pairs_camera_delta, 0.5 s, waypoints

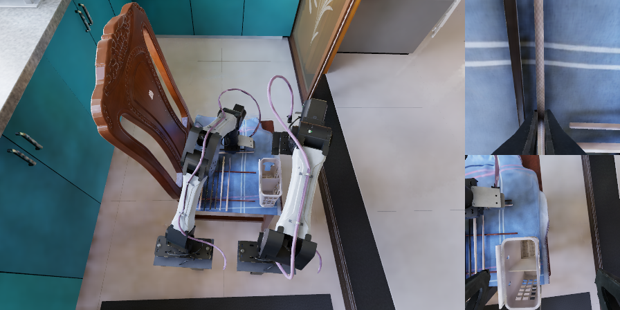R 190 -27 776, 4 4 100, 100 7 -4, 90. L 2 -17 1105, 5 51 86, -1 86 -51, 5. Camera 970, 0 -50 -87

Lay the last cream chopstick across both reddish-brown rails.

R: position x=+0 y=+0 z=+0 | L: position x=+0 y=-13 z=-22 rotation rx=+0.1 ry=-0.1 rz=+0.1 grip=-5
